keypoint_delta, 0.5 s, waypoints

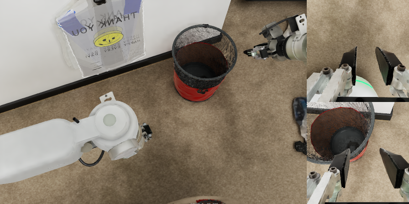R 325 866 551, -34 81 47, 88 10 47, 44. L -35 832 227, 13 98 16, 89 -19 42, 29. Camera 1215, 0 92 39, 100 0 0

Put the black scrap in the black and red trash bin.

done
